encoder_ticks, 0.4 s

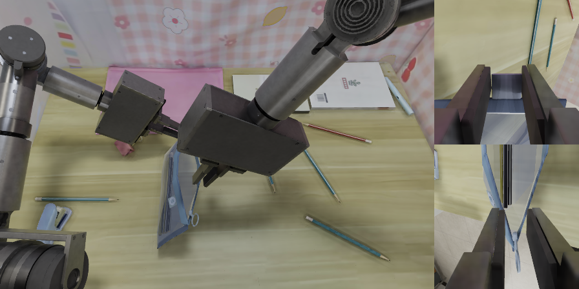R joints 5 97 138 71 -32 34 43, 372 89 192, -16 48 -86, -6 -88 -47, 12. L joints -121 -99 91 -77 -49 102 -25, 532 147 85, -8 -81 -58, 15 -58 80, 17. Camera 212 81 586, 49 -4 -87, -4 -100 2
2104,3149,3619,2860,1682,2429,2533,12,676,918,3086,1177,1496,3205,1760,17

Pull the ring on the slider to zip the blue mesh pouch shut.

2135,3136,3569,2947,1850,2394,2407,11,676,918,3086,1177,1496,3205,1760,0
